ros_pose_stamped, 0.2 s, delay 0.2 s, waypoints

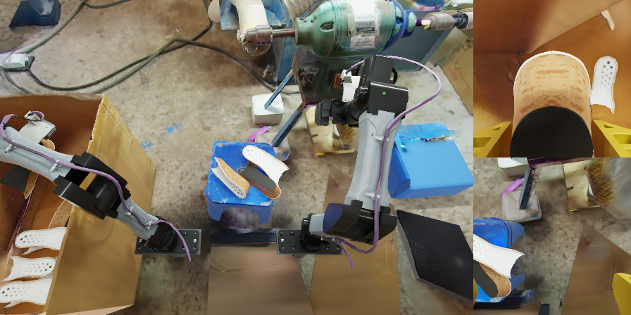R 278 -280 520, 48 0 -88, -2 -100 -2, 93. L 199 582 456, 42 25 -87, -33 -85 -41, 50. Camera -182 5 1137, 47 0 -88, 0 -100 0
right_pose: {position: {x: 0.2777, y: -0.2797, z: 0.5196}, orientation: {x: -0.969, y: 0.013, z: -0.248, w: 0.005}}
right_gripper: {position: 0.0930}
left_pose: {position: {x: 0.1987, y: 0.5819, z: 0.4562}, orientation: {x: -0.945, y: 0.210, z: -0.182, w: 0.174}}
left_gripper: {position: 0.0502}

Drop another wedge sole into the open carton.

right_pose: {position: {x: 0.2776, y: -0.2797, z: 0.5196}, orientation: {x: -0.969, y: 0.013, z: -0.248, w: 0.005}}
left_pose: {position: {x: 0.1913, y: 0.5842, z: 0.4589}, orientation: {x: -0.943, y: 0.214, z: -0.172, w: 0.189}}
left_gripper: {position: 0.0096}
